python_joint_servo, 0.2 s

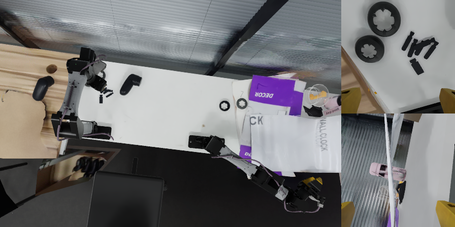R joints -119 167 121 57 -80 87, -136 -907 68, 78 -62 5, -11 -21 -97, 81. L joints -1 85 70 -75 1 24, 247 307 136, -1 0 -100, -41 -91 1, 78. Camera 6 -6 1390, 10 -7 -99, 10 -99 8
right.servo_j([-2.072, 2.912, 2.106, 1.002, -1.394, 1.525])
right.gripper.move(0.081)
left.servo_j([-0.015, 1.484, 1.218, -1.317, 0.009, 0.415])
left.gripper.move(0.078)

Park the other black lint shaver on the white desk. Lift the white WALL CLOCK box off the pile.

right.servo_j([-2.063, 2.892, 2.128, 0.993, -1.381, 1.549])
right.gripper.move(0.080)
left.servo_j([0.109, 1.447, 1.201, -1.335, 0.000, 0.571])
